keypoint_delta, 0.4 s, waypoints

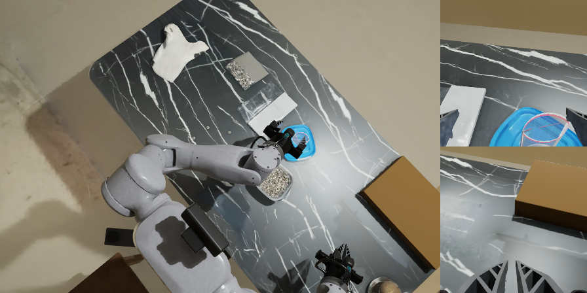R 384 1171 -23, 45 59 67, 84 -2 -55, 6. L 248 1199 353, 53 56 63, 76 0 -64, 83. Camera 1351, 0 97 24, 100 0 0

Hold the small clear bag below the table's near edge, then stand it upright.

R500500500504500498496500502 L525537454491503517479503502
